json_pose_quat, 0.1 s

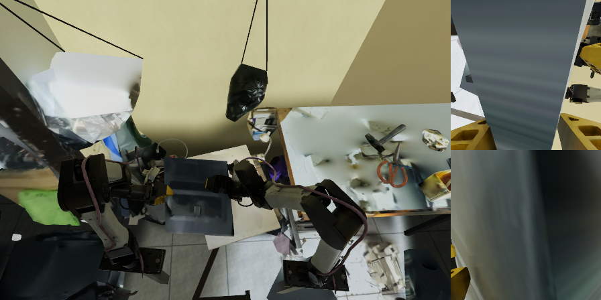R 263 45 52, 23 75 -62, 13 -65 -75, 94. L 221 224 48, 13 -92 -37, 3 -37 93, 44. Camera -130 4 916, 55 2 -83, 8 -100 2
{"right": {"position": [0.263, 0.045, 0.052], "rotation": [0.417, -0.899, -0.009, -0.133], "gripper": 0.094}, "left": {"position": [0.221, 0.224, 0.048], "rotation": [0.560, 0.826, 0.048, 0.045], "gripper": 0.044}}

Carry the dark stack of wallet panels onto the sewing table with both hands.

{"right": {"position": [0.265, 0.055, 0.086], "rotation": [0.448, -0.882, -0.022, -0.145]}, "left": {"position": [0.225, 0.217, 0.085], "rotation": [0.606, 0.790, 0.082, 0.041], "gripper": 0.042}}
